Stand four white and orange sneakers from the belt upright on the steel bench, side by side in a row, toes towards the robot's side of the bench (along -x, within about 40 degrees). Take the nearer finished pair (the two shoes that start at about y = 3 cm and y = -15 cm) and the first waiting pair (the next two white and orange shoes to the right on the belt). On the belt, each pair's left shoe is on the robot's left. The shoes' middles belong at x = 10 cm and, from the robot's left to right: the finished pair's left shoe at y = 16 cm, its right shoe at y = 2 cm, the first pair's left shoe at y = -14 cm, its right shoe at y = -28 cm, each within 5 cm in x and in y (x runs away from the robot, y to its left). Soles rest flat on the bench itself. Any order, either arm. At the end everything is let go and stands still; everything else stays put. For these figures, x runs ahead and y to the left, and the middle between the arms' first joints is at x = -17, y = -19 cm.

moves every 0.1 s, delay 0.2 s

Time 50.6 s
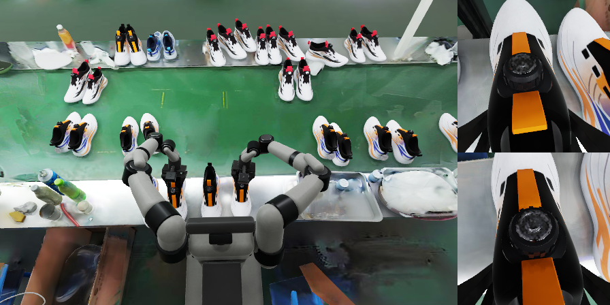C561 R518801377491590458401496511061e578718347 L440800371492579439400495506062e425713349

R497504496 L503506500e508501504
R498505498 L501504501
R498506498 L502504502
R498506499 L502505501
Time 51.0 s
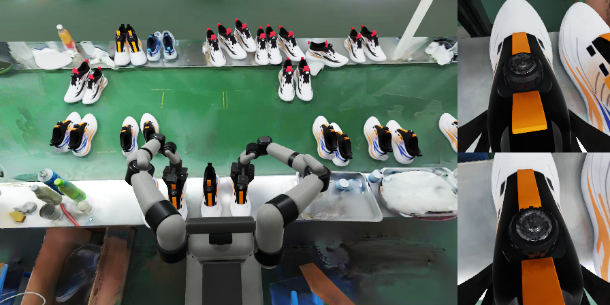C561 R517803375492590458401496510061e578718347 L440804370491578438400495508062e426715351

R499506499 L502505501
R500506500 L502505501
R500504501 L502504501
L502502501
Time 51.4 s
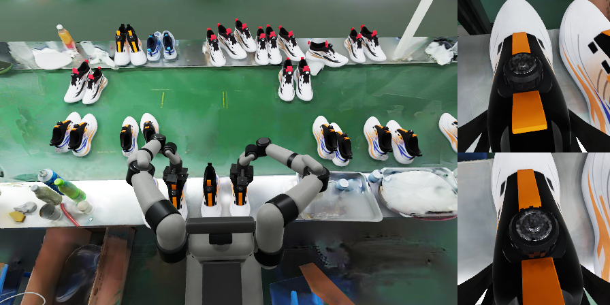C561 R516805375492590457401496509061e577720347 L440805370491578438400495508062e426716351

L502501501
L502501501
L502501501
L502501501
L502500501
L502500500
hold
L502500501
hold
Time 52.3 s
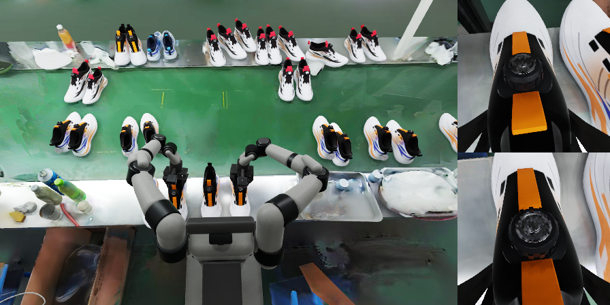C561 R516805375492590458401496510061e577720348 L440806371491578439400495508062e426717351

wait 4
R501500499499500500530 L502500500500500500528
R501500499499500500530 L502500500500500500528
R501500499500500500526 L501501500500501500524
R502500499500500500507 L499501500500501500506
R502500499
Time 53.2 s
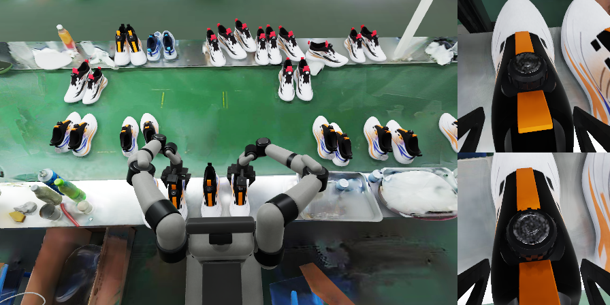C561 R516806375492590457401496510086e577720348 L441806371492579439400495508086e426717351

R502500500 L498500499
R502500500 L498500499
R502492499 L498492499501500500500
R502484499502500499500 L498484499502500500500
R502474499504499499500 L497475500504501501500
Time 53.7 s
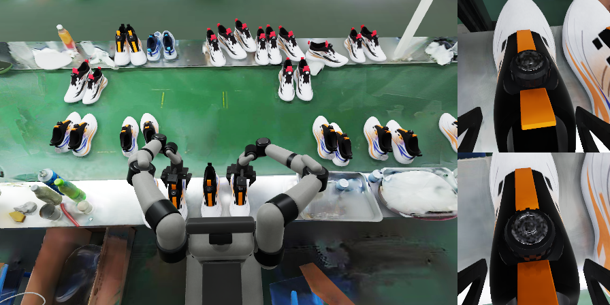C561 R515806375491590457401495510089e577720348 L441806371492579439400496508088e426716351

R504467502505500499500 L494470499505500501500
R505462503506501498500 L495464499505500500500
R505458501506501498500 L494460499506500501500
R505455501506500498500 L496457500506500500500
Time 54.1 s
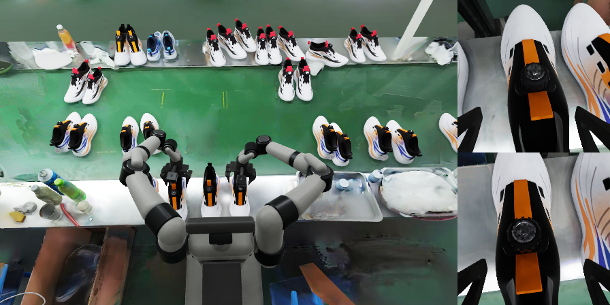C561 R515796375491592462401494510089e579713345 L442796371492582443400497508088e423707347

R506455502507500498500 L497456500506500500500
R505473502505500498500 L496474499504500501500
R504490501 L497491498
R503499500 L497501496
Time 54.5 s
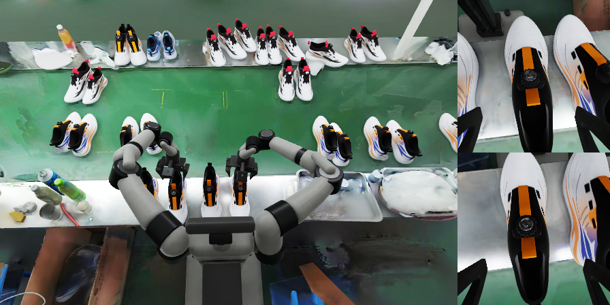C561 R515780375492595469401494509089e582703340 L441780372493587450400496507088e422695341

R503499499 L497501496
R503499499 L497501496
R503499499 L497501496
R503499499 L498501497
R503499499 L498501497
R502499499 L497501497
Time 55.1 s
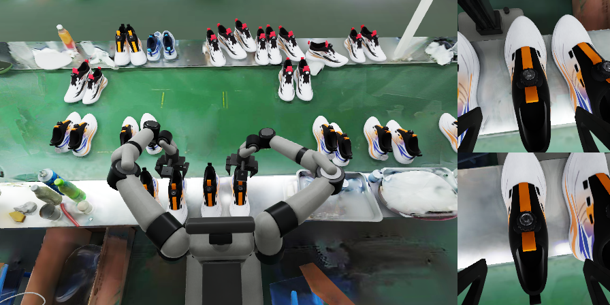C561 R515778376492595471401495509089e582701339 L441778372493587451400496508088e422693340

L497501497
L497501497
L497501497
L497501497
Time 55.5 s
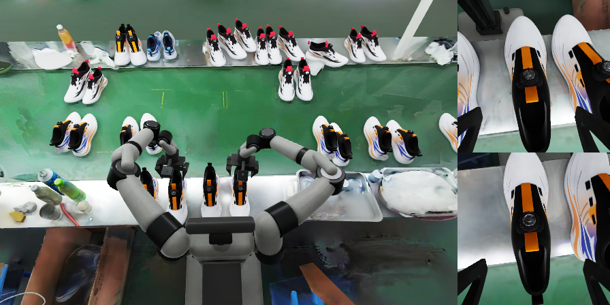C561 R516778375493595470401495509089e582701339 L441778372493587451400496508088e422693340

L498501497
L498501498
L499501498
L499501498
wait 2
